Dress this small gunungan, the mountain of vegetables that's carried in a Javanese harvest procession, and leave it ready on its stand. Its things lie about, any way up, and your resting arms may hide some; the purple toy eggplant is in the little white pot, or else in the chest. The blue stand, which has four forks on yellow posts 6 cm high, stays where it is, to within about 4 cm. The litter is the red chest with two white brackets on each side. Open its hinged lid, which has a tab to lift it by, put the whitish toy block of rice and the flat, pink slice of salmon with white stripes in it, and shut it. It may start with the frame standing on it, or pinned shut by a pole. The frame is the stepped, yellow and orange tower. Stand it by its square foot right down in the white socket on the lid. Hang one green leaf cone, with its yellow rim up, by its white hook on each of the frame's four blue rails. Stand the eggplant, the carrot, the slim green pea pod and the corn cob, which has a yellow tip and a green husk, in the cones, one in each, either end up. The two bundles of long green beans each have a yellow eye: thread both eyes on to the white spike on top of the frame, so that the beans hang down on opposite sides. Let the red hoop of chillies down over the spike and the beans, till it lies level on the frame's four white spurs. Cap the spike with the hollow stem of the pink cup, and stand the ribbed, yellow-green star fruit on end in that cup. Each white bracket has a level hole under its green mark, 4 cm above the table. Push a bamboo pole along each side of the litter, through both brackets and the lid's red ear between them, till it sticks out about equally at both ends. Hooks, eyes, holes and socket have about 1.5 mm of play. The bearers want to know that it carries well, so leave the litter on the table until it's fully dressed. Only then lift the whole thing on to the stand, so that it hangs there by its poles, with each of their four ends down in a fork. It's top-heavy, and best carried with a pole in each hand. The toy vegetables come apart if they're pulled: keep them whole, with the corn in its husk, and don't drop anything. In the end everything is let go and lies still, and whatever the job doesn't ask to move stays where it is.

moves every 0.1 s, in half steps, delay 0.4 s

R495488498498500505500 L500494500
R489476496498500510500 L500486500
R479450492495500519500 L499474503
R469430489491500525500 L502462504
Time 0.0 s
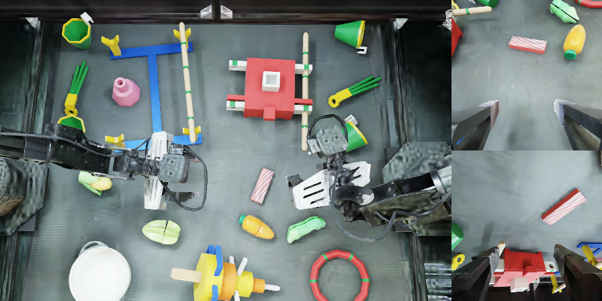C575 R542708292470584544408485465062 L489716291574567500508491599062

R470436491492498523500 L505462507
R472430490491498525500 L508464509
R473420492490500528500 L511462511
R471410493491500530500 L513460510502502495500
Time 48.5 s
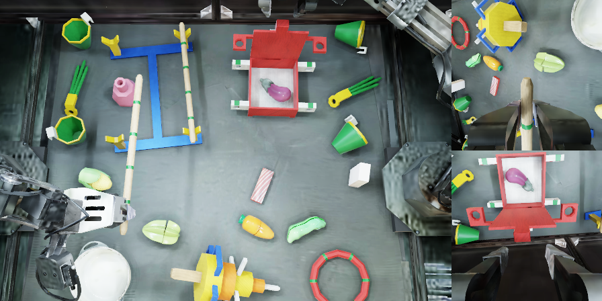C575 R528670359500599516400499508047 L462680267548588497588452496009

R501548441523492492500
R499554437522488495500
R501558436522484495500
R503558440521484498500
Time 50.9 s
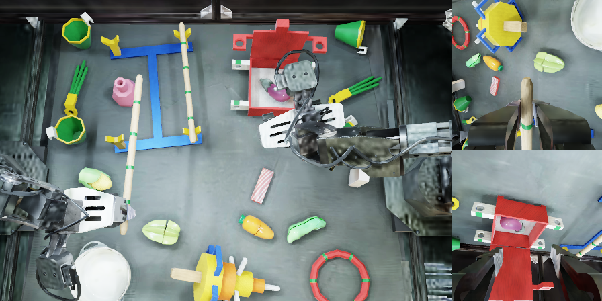C575 R531694319482582555404497473054 L462680267548588497588452496009

R509516501
R509516501
R509516501
R509516501
R506514499
R504512500
R503508501
R502506499
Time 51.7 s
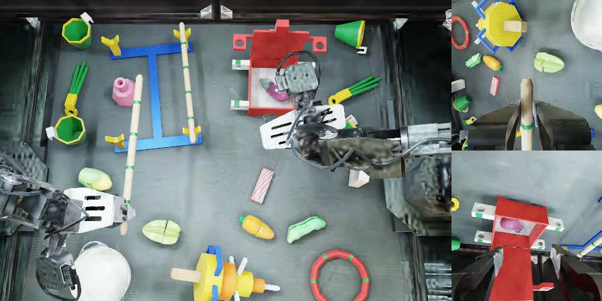C575 R531695319482581555404497473054 L462680267548588497588452496009

R503506501
R500506500
R502506499
R502506499
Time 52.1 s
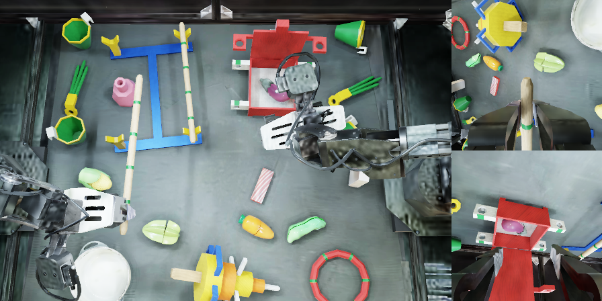C575 R531696319483582555404498473054 L462680267548588497588452496009

R500506500
R501506502
R503506501
R503506501
R501504502
R502508504501488487495
R503510507502476475495
R502510510503470471500
R501508513501470471500
R499504513499470472500
R497504514499470472500
R497504514500468474500
R497506514500468474500
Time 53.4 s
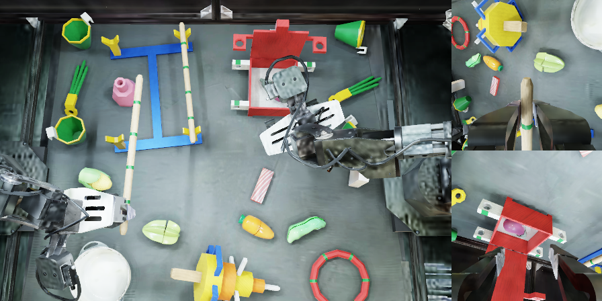C575 R533698319487583554412515456050 L462680267548588497588452496009

R497504514498468475500
R497504514498468475500
R497504514498468475500
R496504515496468476500
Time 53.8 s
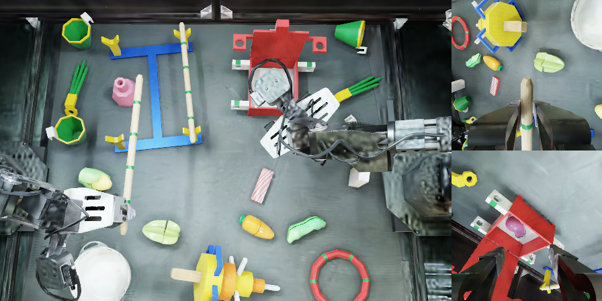C575 R533699321491585552427530438050 L462680267548588497588452496009

R496504515496468476500
R496504515496468476500
R497506514496468476500
R496504515494468476500
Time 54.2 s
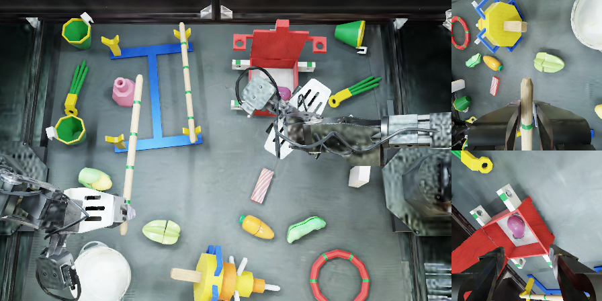C575 R534700323494587550450540424050 L462680267547588497588452496009

R497504514492466477500
R497504514492466477500
R495504513493466479500
R495504513493466479500
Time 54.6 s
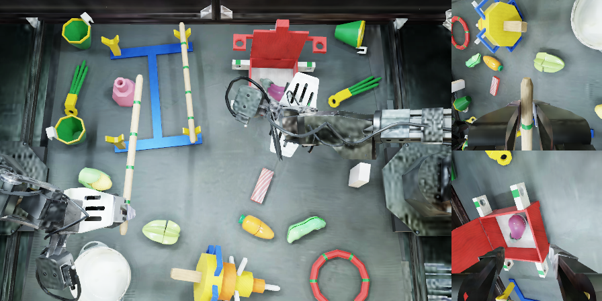C575 R534701325498588547476545414050 L462680267547588497588452496009

R495504513493466479500
R496504515493466479500
R496504515491466480500
R496504515491466480500
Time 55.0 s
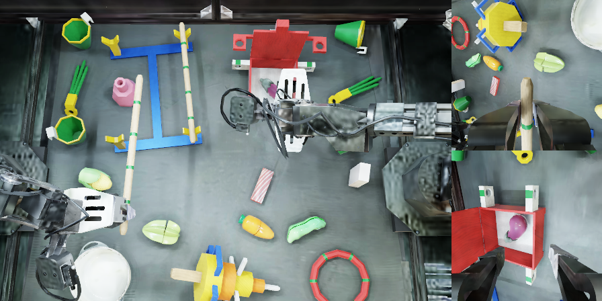C575 R534701327501590544504544410050 L462680267547588497588452496009

R496504515490466482500
R495504513490464482500
R493504514490464482500
R493506514490464482500
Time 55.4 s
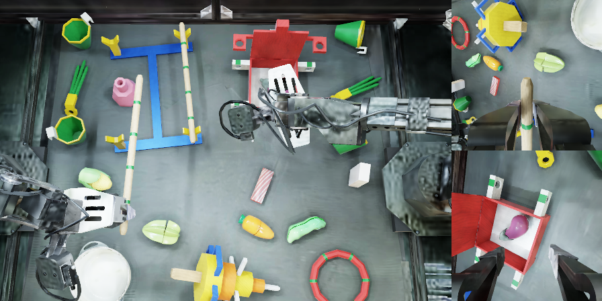C575 R534702329503591542529539412050 L462680267547588497588452496009

R493506514488466483500
R495504513488466483500
R496504515488464483500
R493504514489464485500
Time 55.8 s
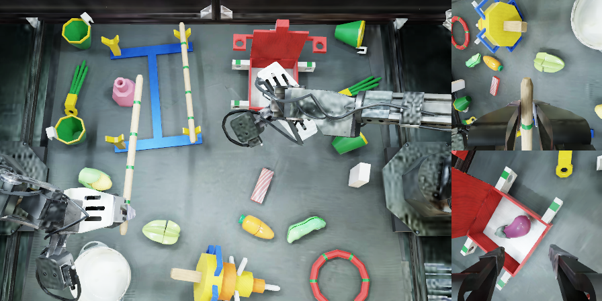C575 R534703332506592538557528423050 L462680267547588497588452496009

R495506513489464485500
R495506513487464486500
R495506513487462486500
R494504516487462486500
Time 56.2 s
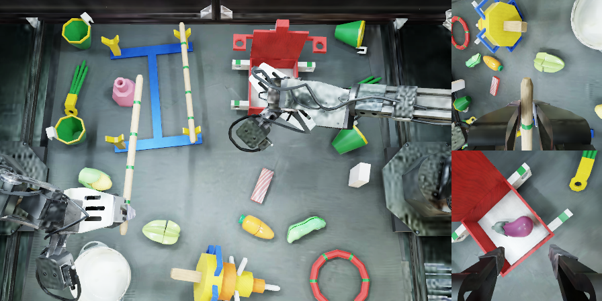C575 R533704334508594534577516438050 L462680267547588497588452496009

R493506514487464486500
R495506513487464486500
R495506513486462488500
R495506513486462488500
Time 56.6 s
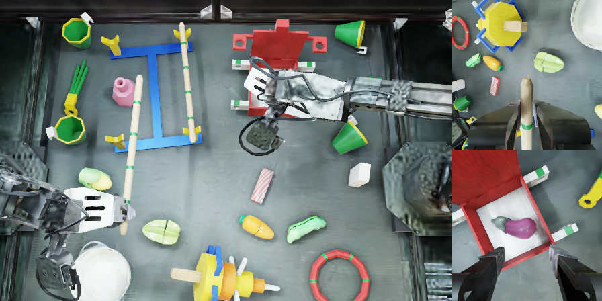C575 R533706336510595530591503460050 L462680267547588497588452496009

R495506513487462490500
R493506514487462490500
R493504514485462491500
R492504512485462491500
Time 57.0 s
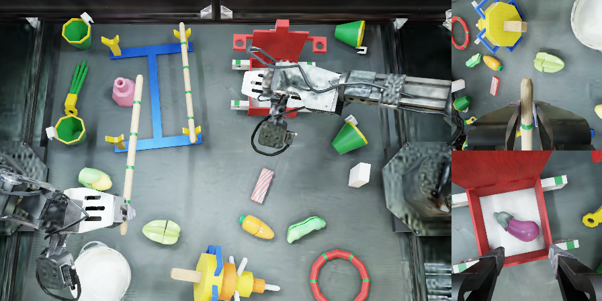C575 R532707338512596526599492485050 L462680267547588497588452496009

R495506513485462491500
R495506513486462493500
R495508513486462493500
R495506513486462493500
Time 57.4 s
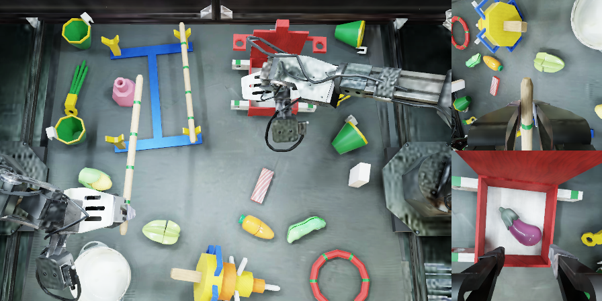C575 R531708340512597522598485512050 L462680267547588497588452496009

R495504509489476496500
R496502511489476496500
R493502509489470496500
R497502508492478497500
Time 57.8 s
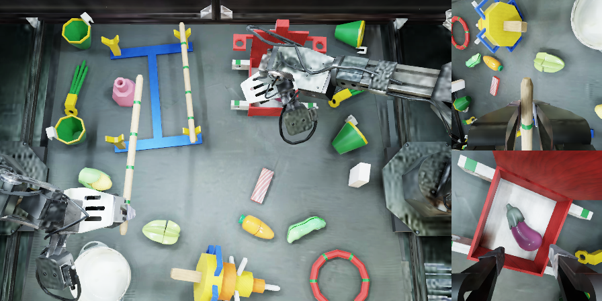C575 R531710341513597518590481538050 L462680267547588497588452496009

R498502510490476498500
R496504511488468497500
R498502510490478498500
R497498508496492500500
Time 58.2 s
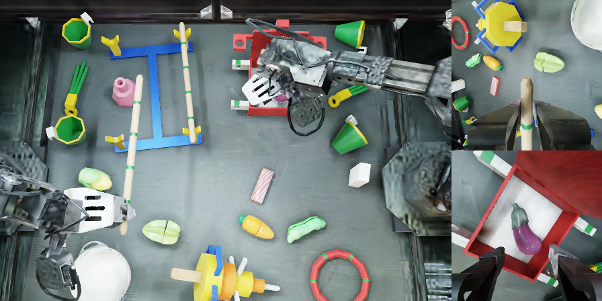C575 R530711342514598516583480552050 L462680267547588497588452496009

R495498504
R497498503
R497498503
R497498503
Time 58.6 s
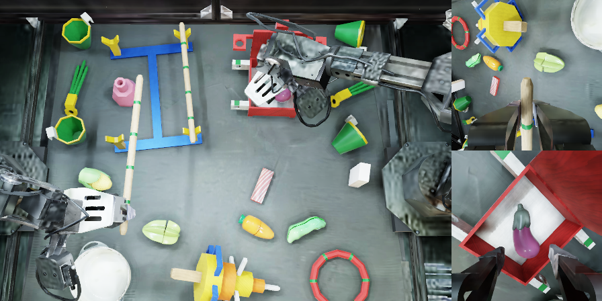C575 R530711343514598513573481565050 L462680267547588497588452496009

R497498503
R497498503
R497498503
R497498503
R499498503
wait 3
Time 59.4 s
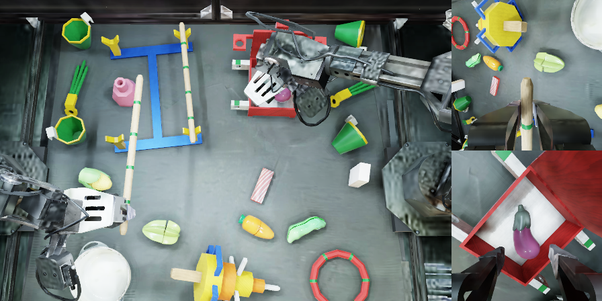C575 R530711343514598513573481566050 L462680267547588497588452496009

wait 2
R501506502
R503512503
R504526505
R508536503
R510536502
R511532500
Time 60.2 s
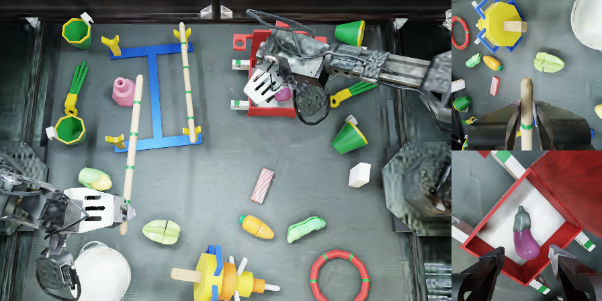C575 R529712344513598513573482566050 L462680267547588497588452496009

R511528500
R513524499
R511522500
R513520499
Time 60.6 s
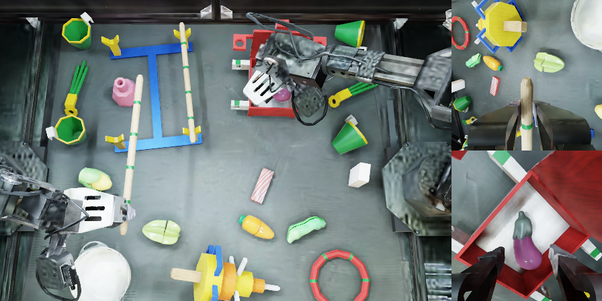C575 R529716345512598513573483566050 L462680267547588497588452496009

R513518499
R511516500
R513518499
R512516497
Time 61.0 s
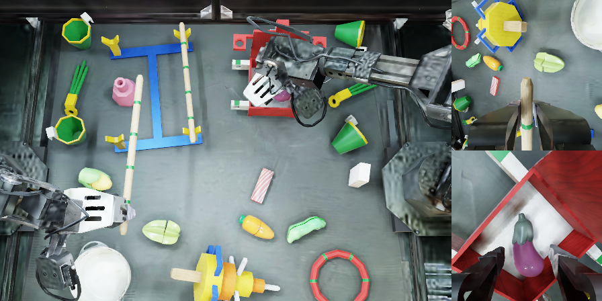C575 R529719345512598513573483566050 L462680267547588497588452496009

R510512498
R510508498
R510508498
R510508498
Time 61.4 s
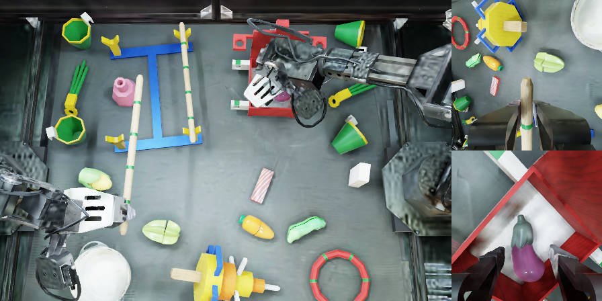C575 R529721345512598513573483566050 L462680267547588497588452496009

R509508496
R509506496
R510506498
R508504499
R507504497
R507504497
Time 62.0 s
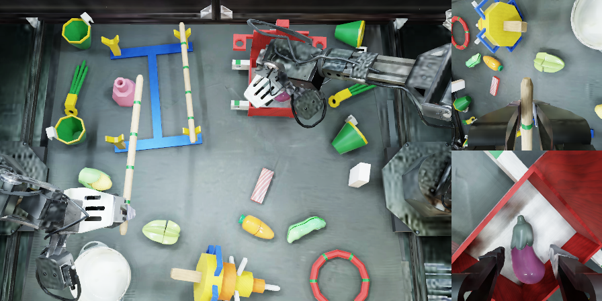C575 R530722345512598513573482566050 L462680267547588497588452496009

R506504498
R506504498
R504502498
R504502498
R504502498
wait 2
R502500499500502500460
R502500499500502500460
R502500499498500501465
R500500500498500501467
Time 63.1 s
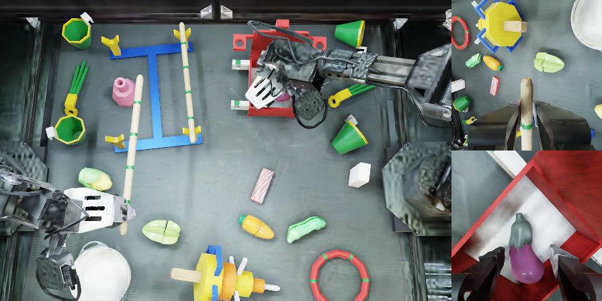C575 R530722345513598512573482566050 L462680267547588497588452496009

R500500500500500500467
R501500502500500500468
R500500500
hold
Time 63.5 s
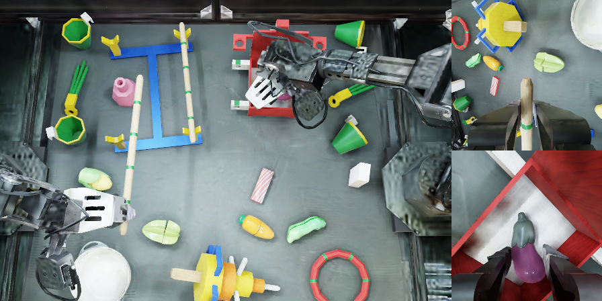C575 R531722345513598512573482566034 L462680267547588497588452496009

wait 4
R500470500
R500442500
R498416501
R492404506
R492432506502500506490
R491460504
R491480504
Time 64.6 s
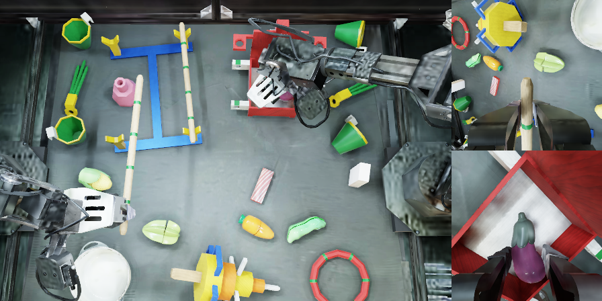C575 R532716344515598511573481565033 L462680267547588497588452496009

R491482504
R491484504
R491484504
R491484504
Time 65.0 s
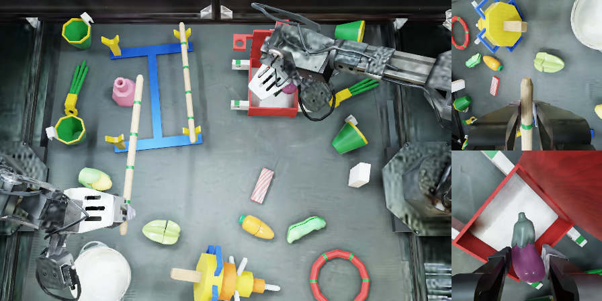C575 R532710344515598511574481565033 L462680267547588497588452496009

R491484504
R491484504
R493486503
R496492502
R498496501
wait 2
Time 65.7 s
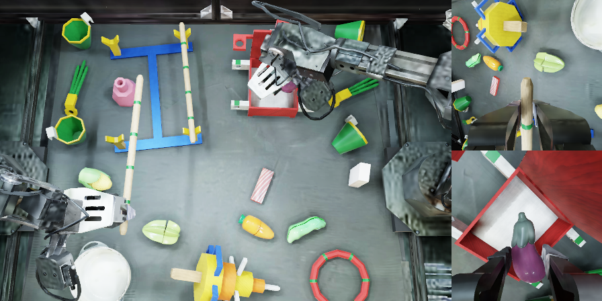C575 R531708345513598512574482565033 L462680267547588497588452496009

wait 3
R508484479503516501490
R519470459503532501490
R525468448503540501490
R527476445502542499490
R525486452500542500490
R523490457498542501490
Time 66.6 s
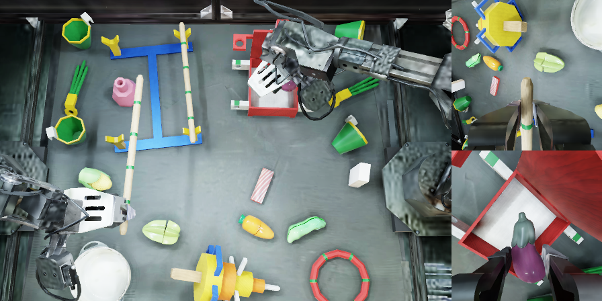C575 R532705343513598512580483557033 L462680267547588497588452496009

R519498463498544501490
R517502469497544499490
R512506471497542499490
R512508471496542500490
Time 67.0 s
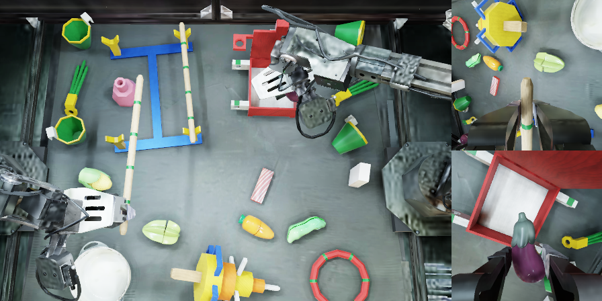C575 R536700336513599510593484533033 L462680267547588497588452496009

R510512472496544500490
R507514471496544502490
R506520469496544500490
R504520468496544500490
